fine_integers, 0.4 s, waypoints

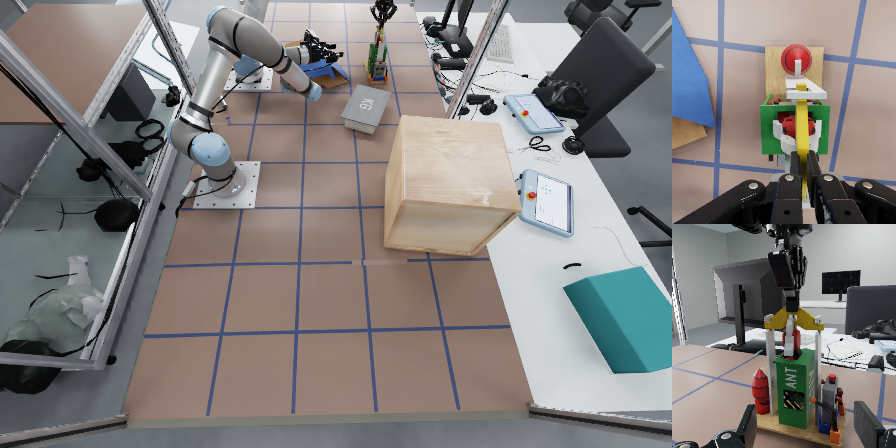R 484 286 199, 89 44 -12, 44 -90 0, 73. L 693 392 255, 1 -1 -100, 99 12 1, 8. Camera 421 -1124 993, 3 49 -87, 100 -3 2
48373,28599,19912,-20953,-4864,-18513,7309,69341,39211,25517,20774,23335,41,799

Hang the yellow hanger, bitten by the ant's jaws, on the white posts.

48363,28606,19904,-20947,-4862,-18515,7371,69466,39286,25171,20796,23310,61,26
